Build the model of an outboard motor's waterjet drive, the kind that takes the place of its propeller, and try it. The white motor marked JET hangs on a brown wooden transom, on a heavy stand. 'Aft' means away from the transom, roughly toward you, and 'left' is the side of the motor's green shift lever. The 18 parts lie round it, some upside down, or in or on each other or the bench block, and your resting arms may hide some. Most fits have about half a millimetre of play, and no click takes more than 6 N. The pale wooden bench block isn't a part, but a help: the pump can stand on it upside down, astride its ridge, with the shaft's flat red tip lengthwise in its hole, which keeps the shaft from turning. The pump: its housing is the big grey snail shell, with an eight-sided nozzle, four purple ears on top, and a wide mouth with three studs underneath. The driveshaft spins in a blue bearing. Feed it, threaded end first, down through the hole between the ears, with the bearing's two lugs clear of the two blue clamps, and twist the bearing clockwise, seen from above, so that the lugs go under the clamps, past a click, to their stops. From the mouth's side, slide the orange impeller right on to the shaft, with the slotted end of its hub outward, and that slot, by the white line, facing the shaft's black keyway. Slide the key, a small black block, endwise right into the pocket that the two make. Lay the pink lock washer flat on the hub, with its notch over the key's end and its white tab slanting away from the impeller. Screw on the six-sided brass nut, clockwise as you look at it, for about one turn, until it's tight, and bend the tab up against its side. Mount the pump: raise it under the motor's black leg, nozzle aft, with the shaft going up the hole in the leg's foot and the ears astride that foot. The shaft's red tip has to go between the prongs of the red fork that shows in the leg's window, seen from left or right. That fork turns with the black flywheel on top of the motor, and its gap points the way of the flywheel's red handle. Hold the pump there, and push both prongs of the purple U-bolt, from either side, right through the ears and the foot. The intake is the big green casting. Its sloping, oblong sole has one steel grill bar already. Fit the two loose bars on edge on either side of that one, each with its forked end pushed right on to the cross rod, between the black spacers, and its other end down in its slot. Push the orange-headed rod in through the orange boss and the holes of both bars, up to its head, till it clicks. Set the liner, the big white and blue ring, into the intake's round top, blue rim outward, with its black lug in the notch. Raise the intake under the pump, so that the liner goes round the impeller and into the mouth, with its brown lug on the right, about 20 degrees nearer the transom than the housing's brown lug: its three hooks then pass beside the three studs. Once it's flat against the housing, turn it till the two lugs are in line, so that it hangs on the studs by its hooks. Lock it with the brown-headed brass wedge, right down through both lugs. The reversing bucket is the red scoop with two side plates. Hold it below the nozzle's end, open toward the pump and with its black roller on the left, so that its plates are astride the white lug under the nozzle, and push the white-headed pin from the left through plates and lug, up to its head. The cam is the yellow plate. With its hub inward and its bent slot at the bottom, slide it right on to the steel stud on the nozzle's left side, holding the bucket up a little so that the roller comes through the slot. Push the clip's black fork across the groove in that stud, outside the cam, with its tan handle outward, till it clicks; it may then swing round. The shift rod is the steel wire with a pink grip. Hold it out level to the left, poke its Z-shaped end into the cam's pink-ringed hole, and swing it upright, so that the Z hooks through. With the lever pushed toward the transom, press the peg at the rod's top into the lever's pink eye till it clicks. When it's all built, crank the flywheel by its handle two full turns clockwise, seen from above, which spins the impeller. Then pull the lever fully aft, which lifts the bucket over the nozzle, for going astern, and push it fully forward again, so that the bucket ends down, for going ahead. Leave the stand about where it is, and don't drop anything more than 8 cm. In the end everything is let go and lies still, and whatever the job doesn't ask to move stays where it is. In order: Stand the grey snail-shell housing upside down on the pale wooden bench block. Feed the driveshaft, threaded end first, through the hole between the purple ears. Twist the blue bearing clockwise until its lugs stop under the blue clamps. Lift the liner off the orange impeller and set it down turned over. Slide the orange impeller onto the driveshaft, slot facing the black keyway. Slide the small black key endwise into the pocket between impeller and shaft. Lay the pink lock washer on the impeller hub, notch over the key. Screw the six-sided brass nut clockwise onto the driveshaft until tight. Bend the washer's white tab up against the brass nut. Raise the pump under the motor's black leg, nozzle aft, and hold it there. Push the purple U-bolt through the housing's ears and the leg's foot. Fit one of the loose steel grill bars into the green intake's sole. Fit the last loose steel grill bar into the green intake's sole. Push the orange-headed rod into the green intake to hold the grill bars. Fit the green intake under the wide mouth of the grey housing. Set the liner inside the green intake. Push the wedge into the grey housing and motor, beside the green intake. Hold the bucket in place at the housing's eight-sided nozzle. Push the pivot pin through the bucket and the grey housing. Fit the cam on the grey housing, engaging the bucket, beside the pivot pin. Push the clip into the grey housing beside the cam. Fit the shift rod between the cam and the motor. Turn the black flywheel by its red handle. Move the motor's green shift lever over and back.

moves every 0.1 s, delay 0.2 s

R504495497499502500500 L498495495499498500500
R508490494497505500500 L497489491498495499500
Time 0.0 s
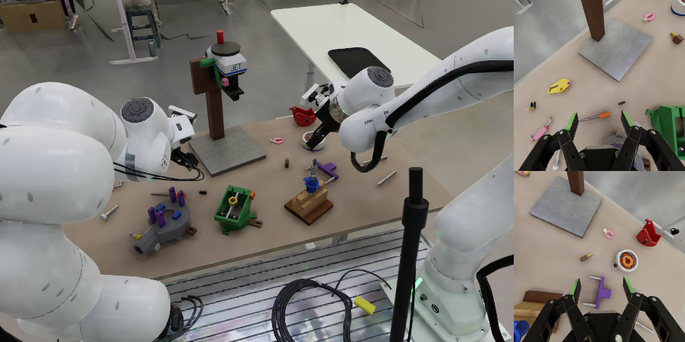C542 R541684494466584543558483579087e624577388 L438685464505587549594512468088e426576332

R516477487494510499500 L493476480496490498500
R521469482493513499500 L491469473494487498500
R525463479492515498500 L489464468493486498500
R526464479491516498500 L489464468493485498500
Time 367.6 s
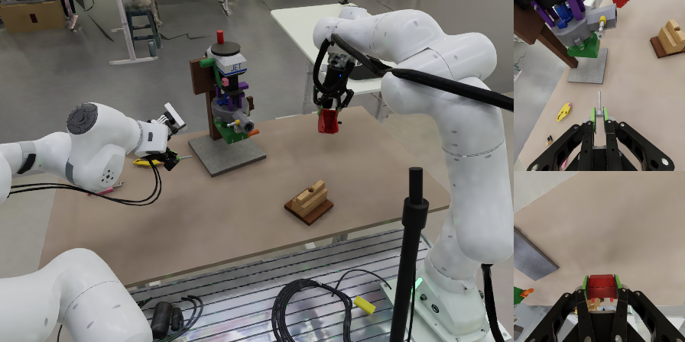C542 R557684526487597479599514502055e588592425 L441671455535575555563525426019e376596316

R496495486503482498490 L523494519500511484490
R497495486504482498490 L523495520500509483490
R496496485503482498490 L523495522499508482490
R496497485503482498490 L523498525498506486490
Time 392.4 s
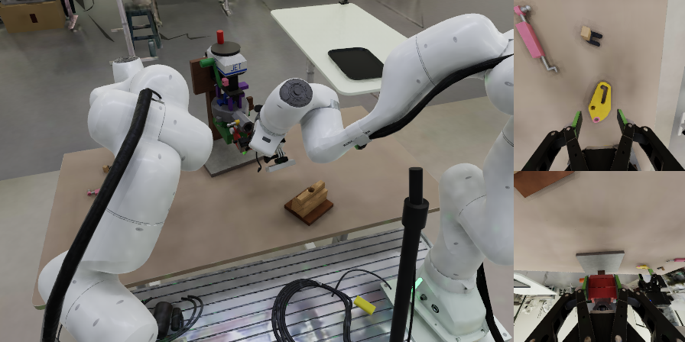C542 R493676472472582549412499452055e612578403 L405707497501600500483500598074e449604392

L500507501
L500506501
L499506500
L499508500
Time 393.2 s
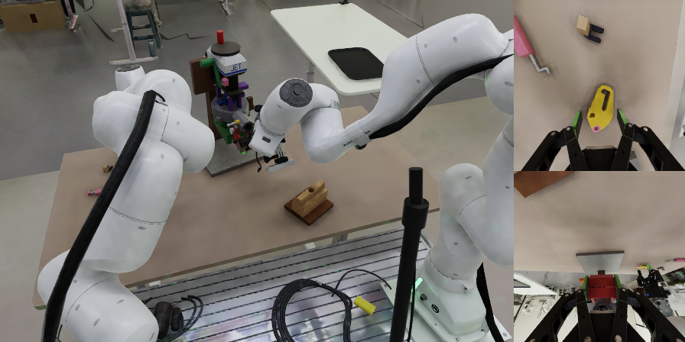C542 R493676472472582549412499452055e612578403 L405713497501600500483500598074e449606394

hold
L499501501500499499460
L499501500500499499460
L499501500500500500460
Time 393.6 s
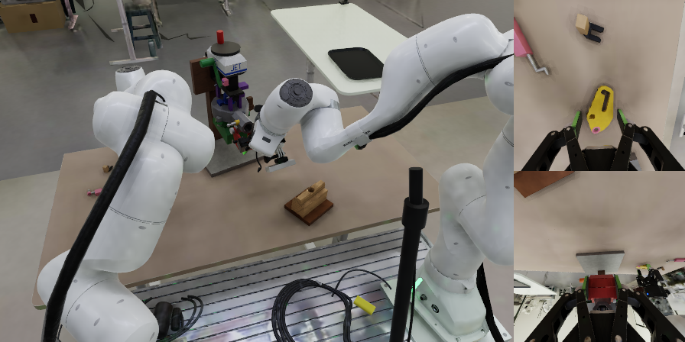C542 R493676472472582549412499452055e612578403 L405713497501600500483500598074e449606394

L501500500500501500460
L501500500500500500460
L499500500500500500460
L499500500500500500460
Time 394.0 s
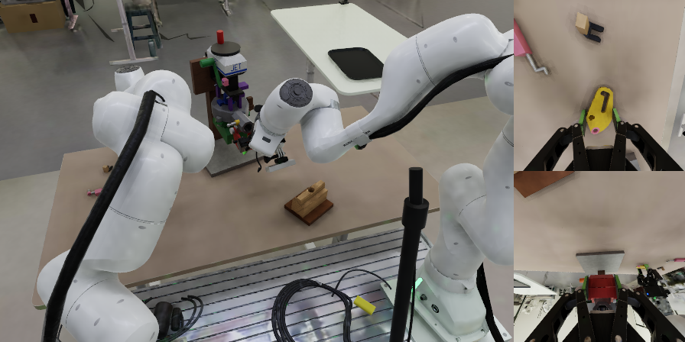C542 R493676472472582549412499452055e612578403 L405713497501600500482500598055e449606394

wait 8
L500497500
L500493500
L503485498499498498490
L506479497499496496490
L513478495499493492490
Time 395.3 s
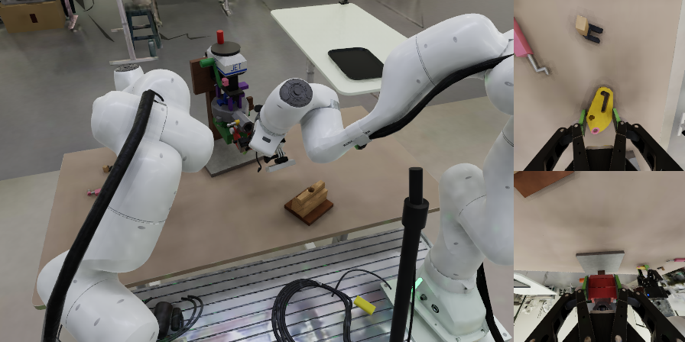C542 R493676472472582549412499452055e612578403 L405712497502600501482500598055e449605393

L519480493498491489490
L523484491498489486490
L523484492499488485490
L524485492499488485490
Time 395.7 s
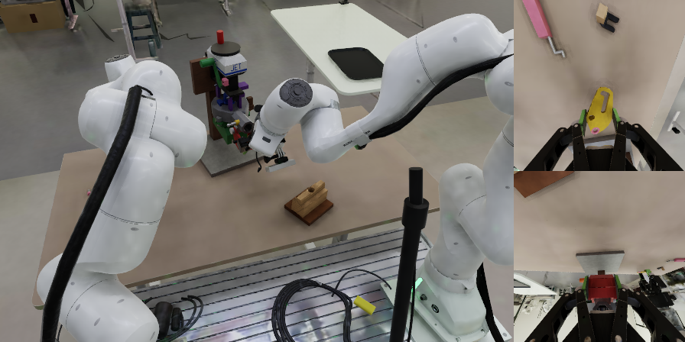C542 R493676472472582549412499452055e612578403 L411703495515599500471505596055e446601390

L525485491498489485490
L525485492498489485490
L524485492499488485490e486486486
L523485492499488485490e485485484
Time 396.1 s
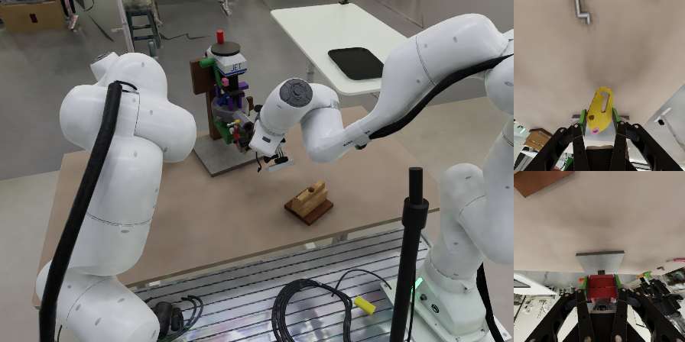C542 R493676472472582549412499452055e612578403 L421696492536593502457514589055e441596386

L524485492499488485490
L524485493499488486490
L525485492499488485490
L524484492499488485490
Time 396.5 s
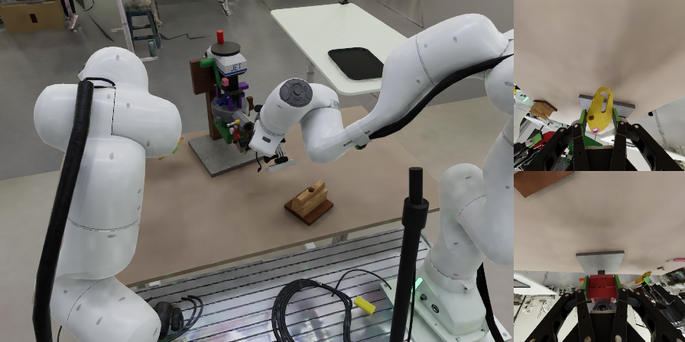C542 R493676472472582549412498452055e612578403 L431690489554584509447526580055e436590380

L523485491498488485490
L524485492498488486490
L525485493499487486490
L524485492499487486490
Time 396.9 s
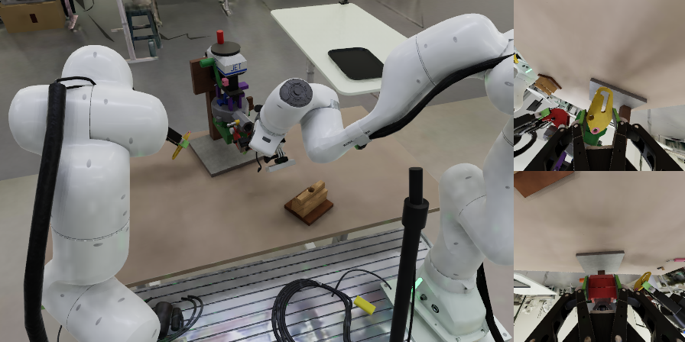C542 R493676472472582549412498452055e612578403 L441683486569571518441540570055e432585372

L524485491499488485490
L523485492499488485490
L523486493499488485490
L524485493499487486490
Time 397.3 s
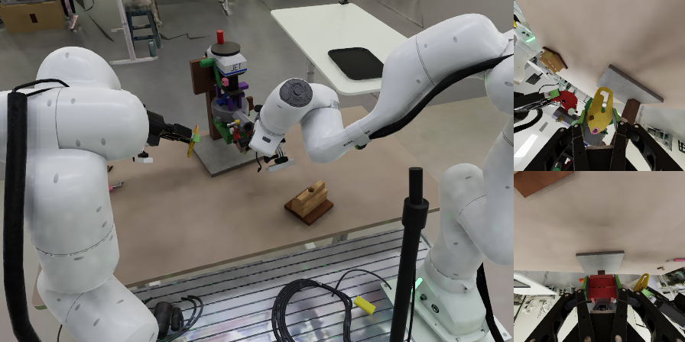C542 R493676472472582549412498452055e612578403 L451676483578555530440554558055e427581363

L523484493499487486490
L523484492498488485490
L523485492498488485490
L522486493499488486490
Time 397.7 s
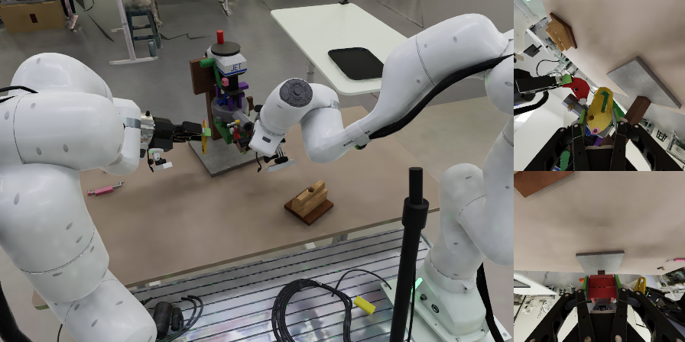C542 R493676472472582549412498452055e612578403 L460669480582539543443568547055e421578354

L521487493499488487490
L514491495499492490490
L509494497500494494490
L504497500500497497490
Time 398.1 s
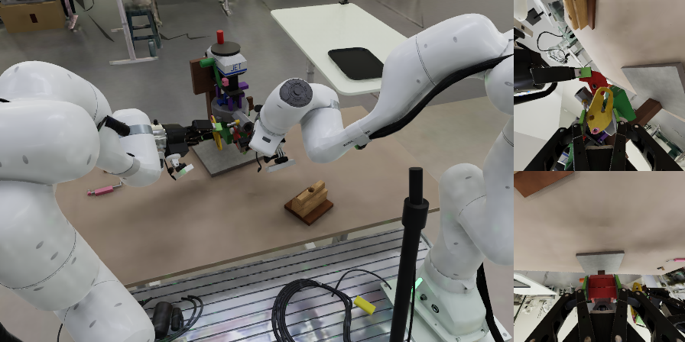C542 R493676472472582549412498452055e612578403 L469663477580523555451579537055e416577347

L502499499
hold
hold
hold
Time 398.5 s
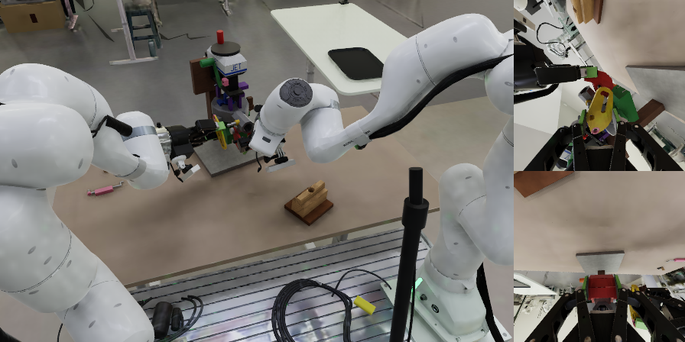C542 R493676472472582549412498452055e612578403 L471662477579520558453581535055e415577346

L500501501
L502501502
L504501503
L506501504501499499490
L506501504
L505501503
L502500502
hold
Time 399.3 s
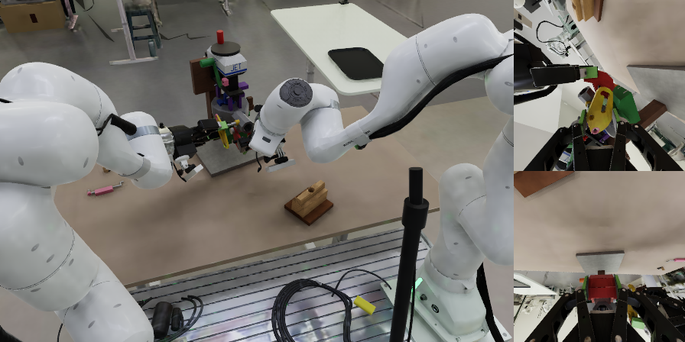C542 R493676472472582549412499452055e612578403 L472662478578519559453581536055e416577347

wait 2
L501501500
L502501500
L503501501
L504501502
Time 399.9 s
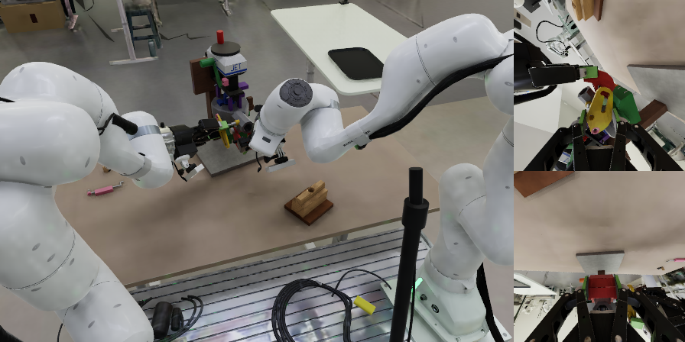C542 R493676472472582549412499452055e612578403 L473662478578519559453581535055e417577347

L505500503
L505500503
L505500503
L505500503
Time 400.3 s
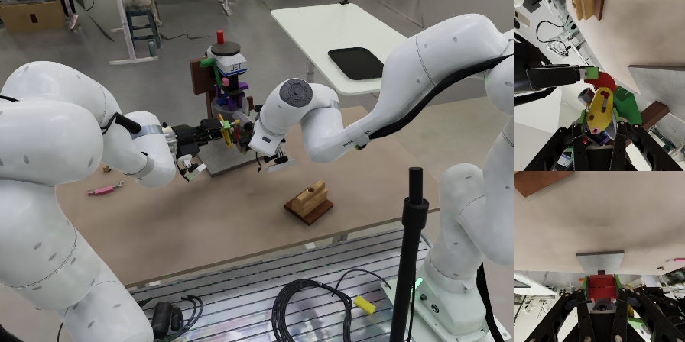C542 R493676472472582549412499452055e612578403 L474662479578519559454581535055e418577348

L506500504
L505501504
L505501504
L505500503
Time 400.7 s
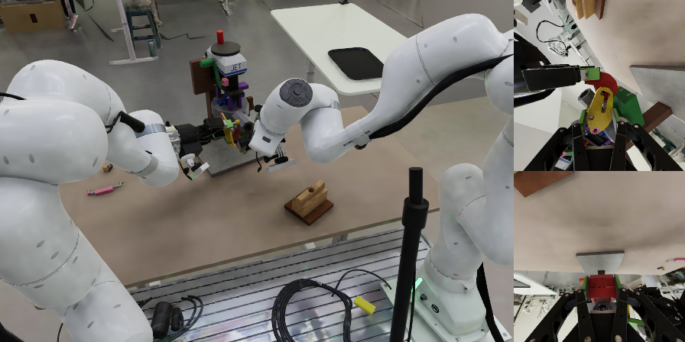C542 R493676472472582549412499452055e612578403 L476662480579519559454581536055e419578349

L505500503
L505500503
L504501503
L503501502
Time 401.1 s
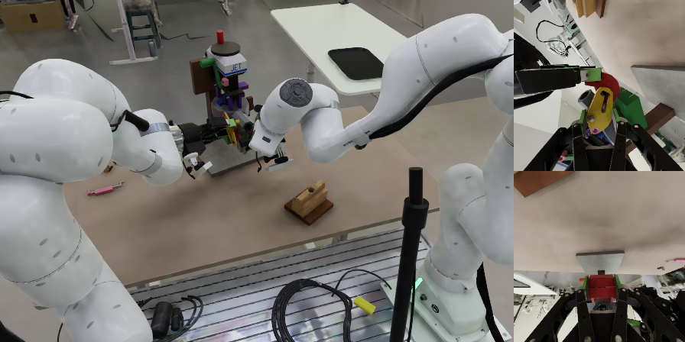C542 R493676472472582549412499452055e612578403 L478662481579519559454581536055e420578350

hold
hold
hold
hold
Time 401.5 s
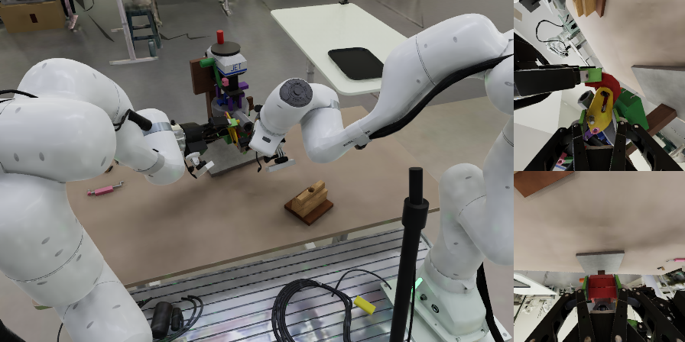C542 R493676472472582549412499452055e612578403 L479662481579519559454581536055e421578351

R500501500500500500514 L500500501500500501514
R500500500500500500512 L500500501500500501508
R500500500500500500512 L500501500500500500508
R501501500500500500507
hold
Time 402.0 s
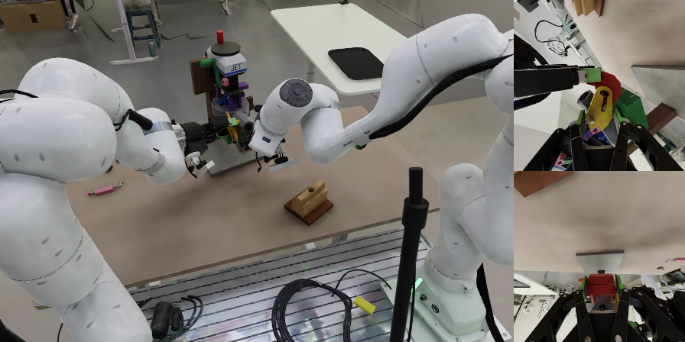C542 R492676472472582549412498452064e612578403 L479662482578520559453581536062e421578351

hold
hold
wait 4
R501496498 L496498498
R502493496 L493498495
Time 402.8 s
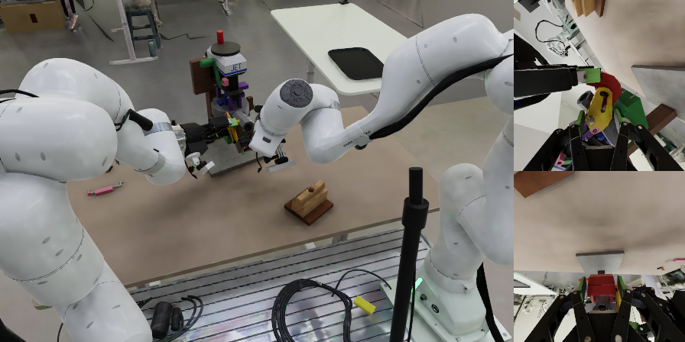C542 R493676472472582549412498452067e612578403 L479662481578519559453581536063e421578351

R505486491 L486496490
R507482488 L481496486
R510480488500502500500 L476498487502501504500
R512482489500504500500 L475501489504502507500
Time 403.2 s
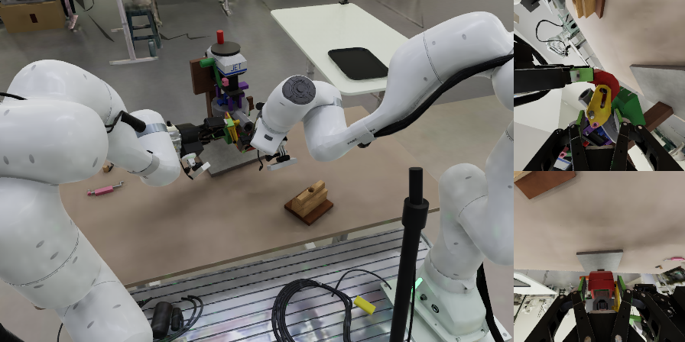C542 R493674470471582549412498452067e615578403 L477662480578519559454581536063e419577349

R515488494498508501500 L473504496507502511500
R517492498496512502500 L471506499510503514500
R520496503495515503500 L471508501511503515495
R521497503495516504500 L472508501510503515495
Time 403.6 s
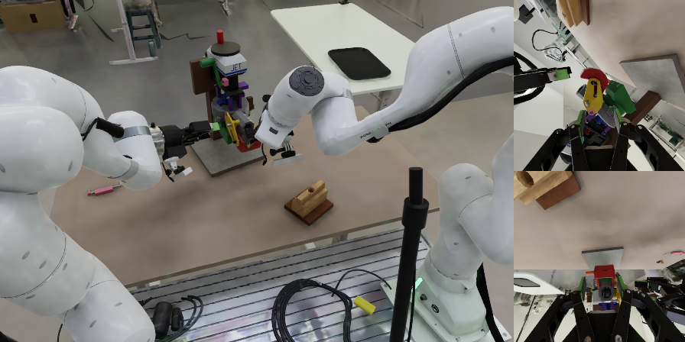C542 R499666466474582550408495460067e625577403 L464662476577523559445571544063e412577343

R522498504495517504500 L473507501510503515495
R522499504495517504500 L473506501510504515500
R521499504496517504500 L472507502510504515500
R521499503496517505500 L472508502510504515500
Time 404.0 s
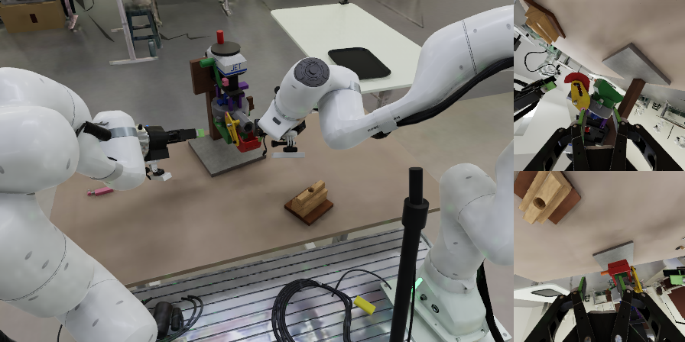C542 R508664469481585550402487484067e630578404 L453665476574531560434550556057e411578342

R522498504495517505500 L474508502509504515500
R522498504495517504500 L474509502509505515500
R521498503495517504500 L474508503509505516495
R520498502496517504500 L474508503509505516495
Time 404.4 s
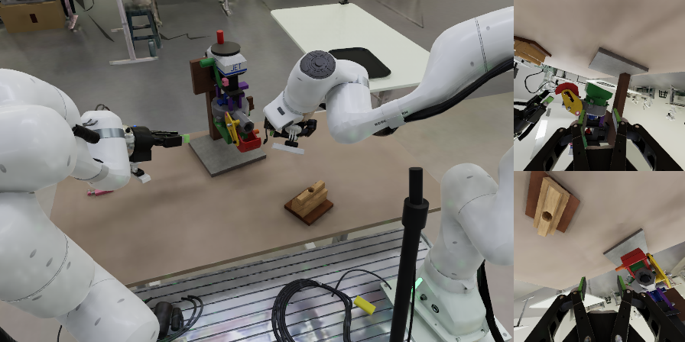C542 R517664471487587548403480510067e635578403 L441669476570538561429525566057e411578341

R521498503496517504500 L475508502509506515495
R522498504496517504500 L475508502509506515500
R521499503496517504500 L476509502508506515500
R521498503496517504500e506500491 L478507503508506516500
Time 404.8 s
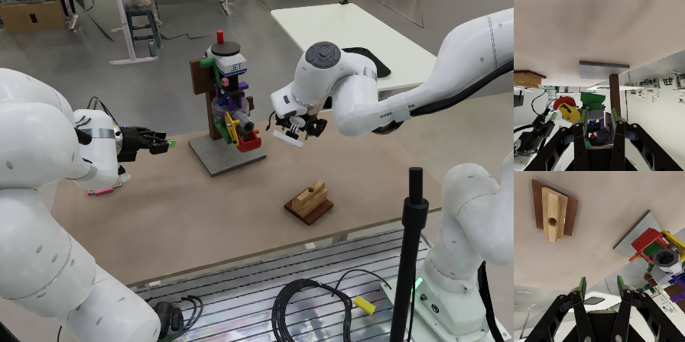C542 R525663474493589546410475536067e638578402 L431672477565545561432499573050e411578342

R521498503496517504500e506500490 L477508503508507516500
R521498504496517504500 L476508503508507515500
R521499503496516504500 L477508502507507515495
R519498502497515504500 L478508502507507515495
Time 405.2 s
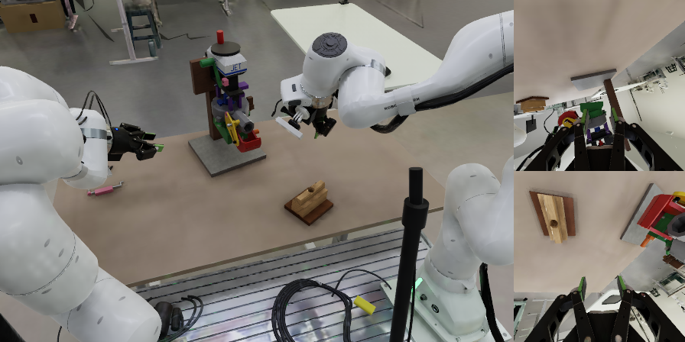C542 R534662476499591542424472559067e641579400 L421675478560552561442475578049e412578344

R514499501497511503500 L479508503507508516494
R509500500498508502500 L479508503507508516500
R503501499499504501500 L479508503506508515500
L479508502507508515500
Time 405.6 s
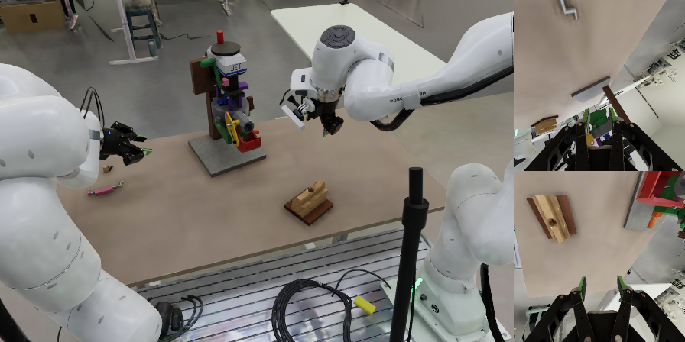C542 R541661478502592539439470573067e644580398 L412679478554558561459455580043e413578346

L479508502506509515500
L481507503506509515500
L481507504505509515495
L482508503506509515495
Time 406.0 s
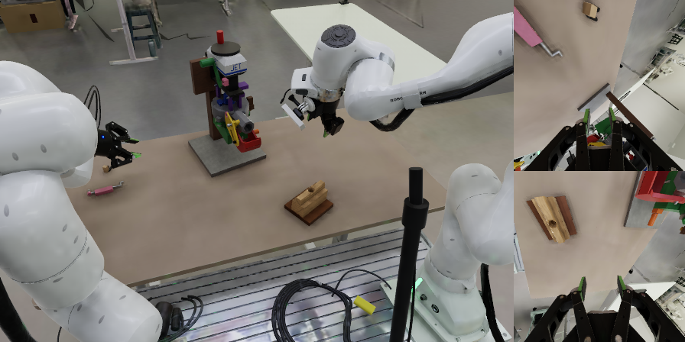C542 R542662478502592538441470575067e645580398 L404682478549564560481441578042e414578349

L482508503505510515495
L482508503505510515500
L482508503505510515500
L483507503505510515500
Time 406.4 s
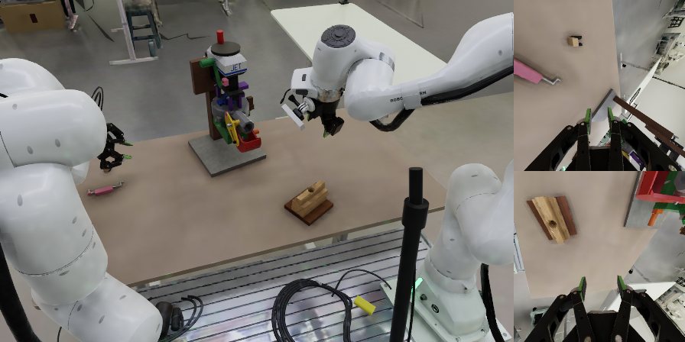C542 R541662478502592538441470575067e645580398 L397685479543569559507433574036e416579353

L483507502504511515500
L483507503504511514500
L484508503504511514500
L485508503504511514500
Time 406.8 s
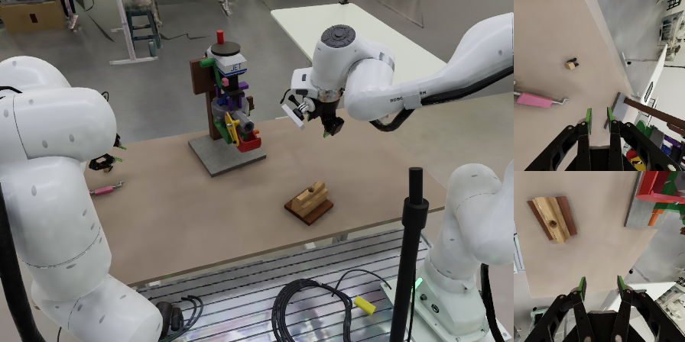C542 R541662478502592538441470575067e645580398 L390689480536574557533433566035e418579357

L486507504504511514500
L487506504504512514500
L487507504503512514500
L487507503503511514500
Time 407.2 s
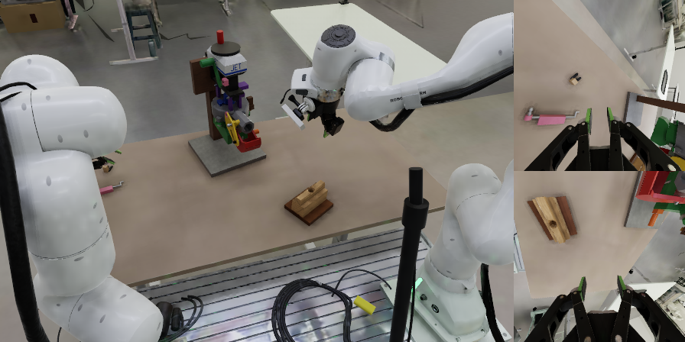C542 R542662478502592538441470575067e645580398 L384692480531577555557438554035e421581361

L487508503503512514500
L488507503503512514500
L488507504502512513500
L489507505502512513500
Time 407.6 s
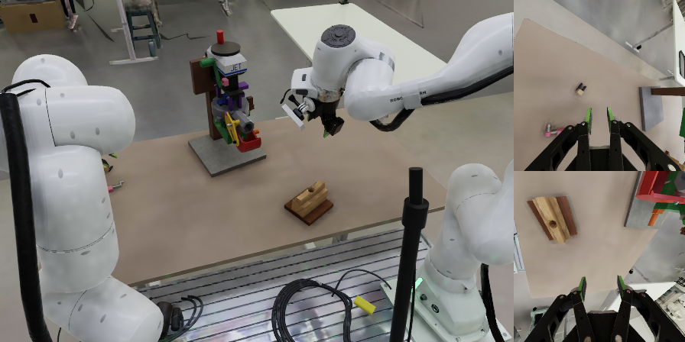C542 R542662478502592538441470575067e645580398 L379695481524581554577450539035e422582365

L489507504502513513500
L489507504502513514500e499504508
L491507504502513513500e498503507
L491507504502513513500
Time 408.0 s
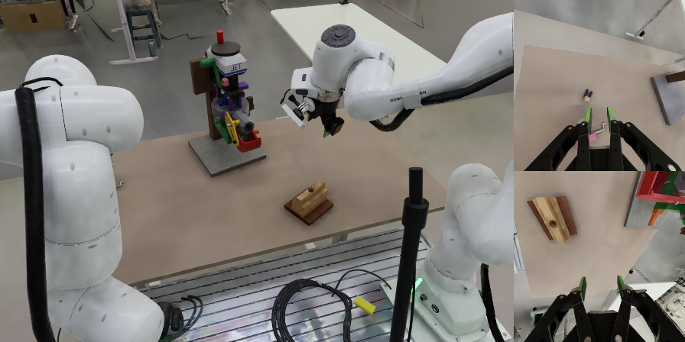C542 R542662478502592538441470575067e645580398 L375698482519584552591466522035e424584370

L492507504502512512500
L493506504501510511500
L495505503501508508500
L495503503501508507500
